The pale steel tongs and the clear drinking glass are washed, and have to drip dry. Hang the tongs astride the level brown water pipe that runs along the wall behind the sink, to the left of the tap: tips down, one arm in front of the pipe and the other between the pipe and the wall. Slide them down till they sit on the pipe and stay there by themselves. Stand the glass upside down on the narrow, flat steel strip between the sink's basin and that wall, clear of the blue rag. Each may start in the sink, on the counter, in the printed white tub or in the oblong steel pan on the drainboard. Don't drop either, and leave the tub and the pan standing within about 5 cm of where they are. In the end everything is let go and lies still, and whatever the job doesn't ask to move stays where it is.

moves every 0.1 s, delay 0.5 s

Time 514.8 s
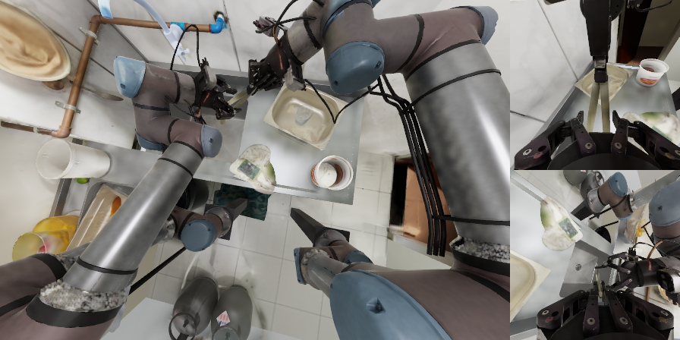C582 R487606327432573495428432489009 L476623328561575526522516404064

L496494498
L493490497
L490486495
R502499500496504500492 L488483495
R503498501492508500492 L487482495
R506496501487514500492 L486483495
R507494501482518500492 L486484495501500499500
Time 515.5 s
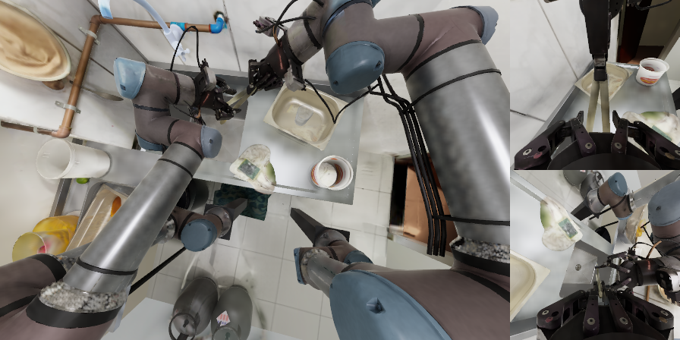C582 R487606327432573495428432489009 L475623327560575526521516404064

R508493501479521500492 L485487495502500498478
R509491501477523500492 L485489495503500497478
R509491501476524500492 L484493495504499495478
R510490501476525500492 L483498495505499494490
R510490501476525500492 L483502495507498493491
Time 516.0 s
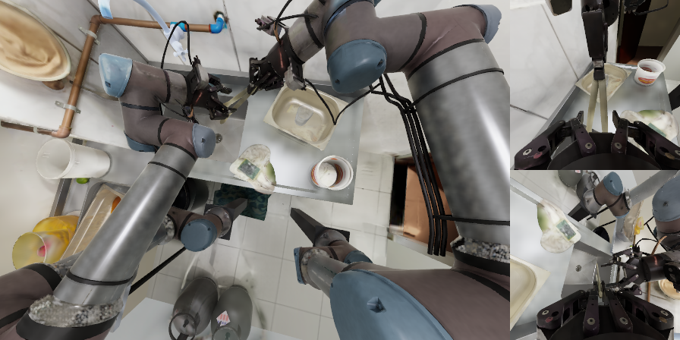C582 R488606327431572495428431499009 L471618326560575526521516404064

R510490501476525499492 L482505496508498492500
R509490501476525499492 L482507496509498492500
R509490501477524499492 L482508496509498491500
R507492501481519500492 L485507497507498493500
R507492501483518500492 L486508497507498493500
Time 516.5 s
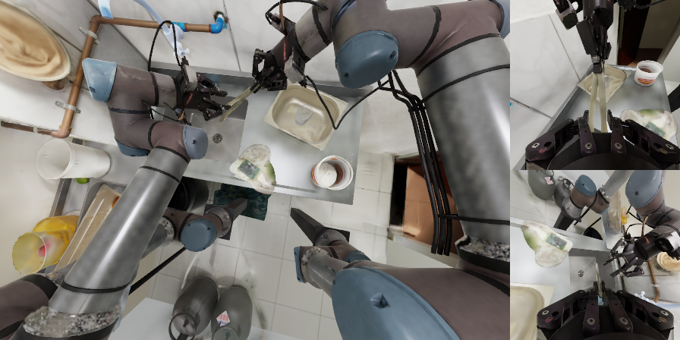C582 R491604328430571495432435533009 L466616324563572529523519405042

R506493501484517500492 L487508497506498494500
R506493500485516500492 L488508498506498494500
R506493500485515500492 L489507498506498494500
R505494500486514500492 L489507498505499494500
R505494500487513500492 L490506498505499495500
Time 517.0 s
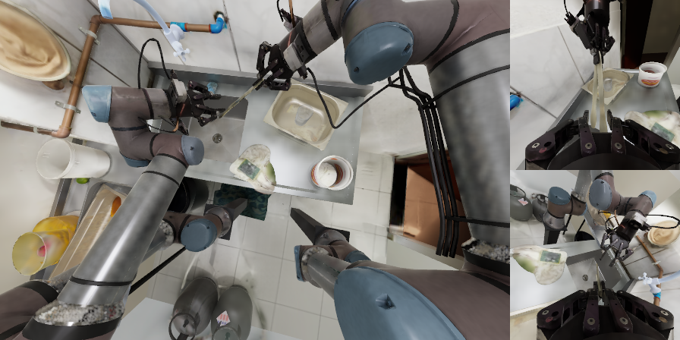C582 R493601328429570495443446562009 L461618323568563537527525407042

R505494500488512500492 L491506498505499495500
R504495500491510500492 L493505499504499496500
R503495500492509500492 L494504499503499497500
R503496500492508500492 L494504499503499497500
R503496500493508500492 L494504499502499497500
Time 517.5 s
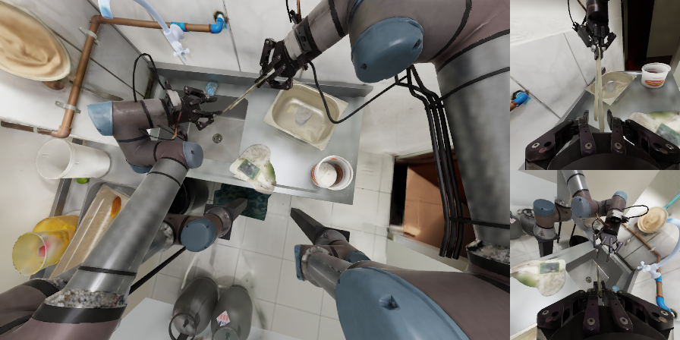C582 R495600328428569496455458579009 L457620323571556542530529409042

R503497500493507500492 L494504499502499497500
R503497500493507500492 L495504499502499497500
R502497499494506500492 L495503499502500497500
R502497500494506500492 L496503499502500498500
R502497500495505500492 L496503500502500498500
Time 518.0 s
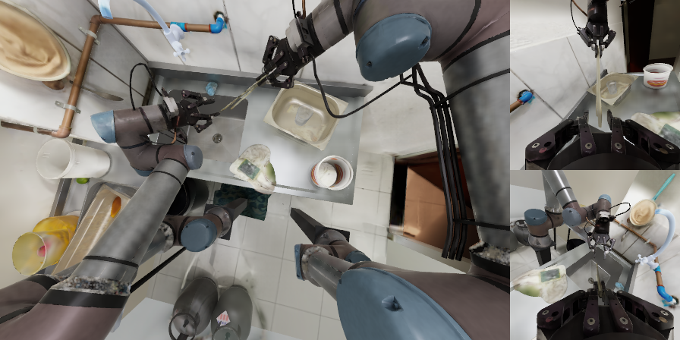C582 R496599329428569496463466586009 L455621322573552545532532411042

R502497500496504500492 L497502500
R502497499497504500492 L497502500
R501497499497504500492 L498502500501499498500
R501497499496504500492 L497502500
R501498499496504500492 L497503500502499498500
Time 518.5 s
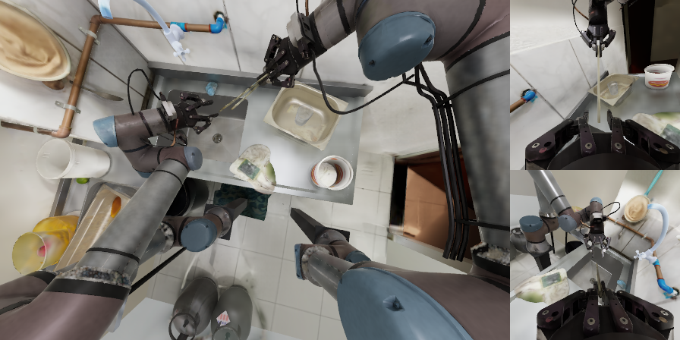C582 R497598329427569496468471590009 L454622322574549546534533412042

R502498500496504500492 L497503499
R502498500496505500492 L497503499
R502498500496505500492 L497503499502500498500
R502497500496505499492 L497502500
R502498499496504499492 L497502500
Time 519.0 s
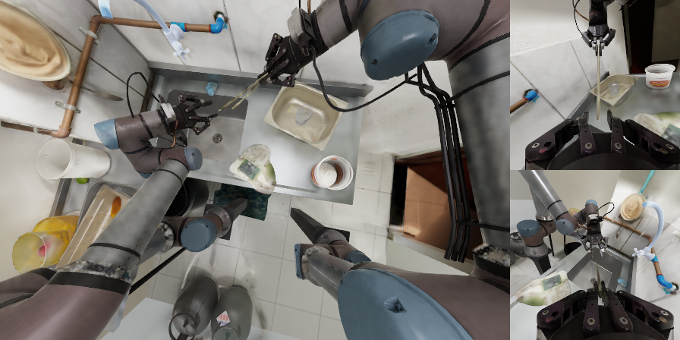C582 R497598329427568497472474593009 L453622322574547548535534413042

R501499499497503500492 L498502500
hold
hold
hold
hold
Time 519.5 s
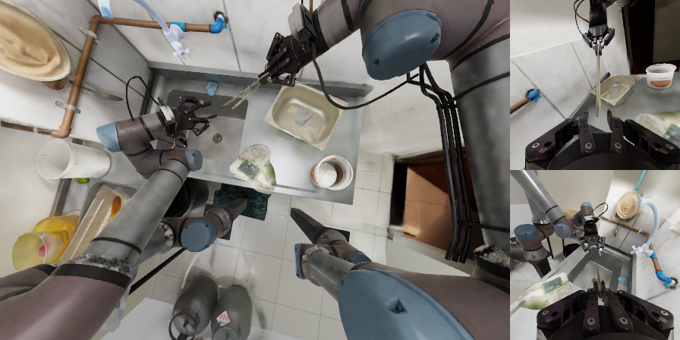C582 R498597329427568497477479595009 L452623322575545549535535413042

hold
hold
hold
hold
hold
